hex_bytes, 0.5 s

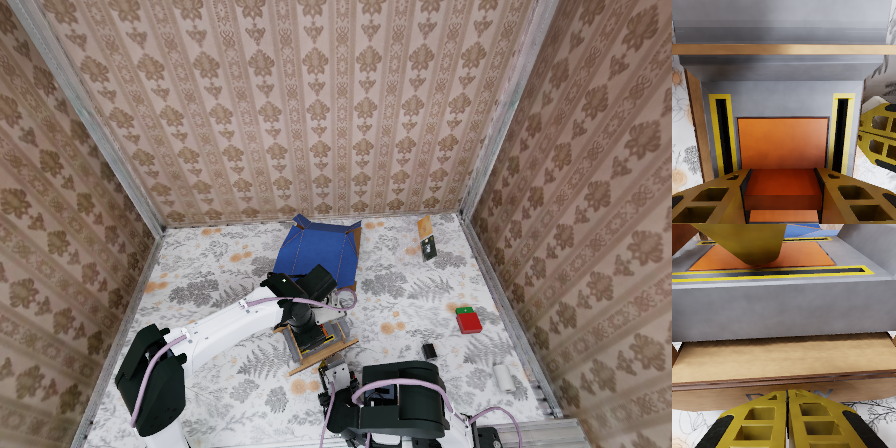R -33 848 284, -40 22 89, 92 3 40, 0. L -72 772 337, 12 98 13, 44 7 -89, 36. Camera 896, -1 74 67, 100 1 0

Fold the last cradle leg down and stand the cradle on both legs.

7FD8028037F17F87FEFFF7FF7FD8017FD7FD814FFF
